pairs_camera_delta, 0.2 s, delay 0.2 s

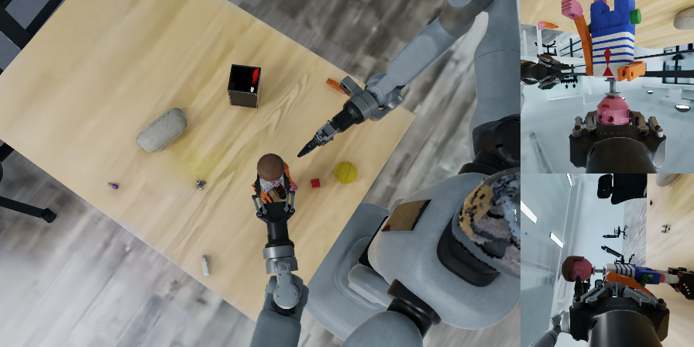R 107 -53 1191, -79 61 -12, -2 17 98, 8. L 26 -5 1101, -11 -97 23, -99 11 -2, 59. Camera 1356, -1 -22 -97

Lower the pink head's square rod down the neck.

R: position x=+0 y=+0 z=+0 rotation rx=+0.1 ry=+0.0 rz=+0.0 grip=-1 | L: position x=+0 y=+2 z=+11 rotation rx=+0.0 ry=+0.1 rz=-0.1 grip=-42
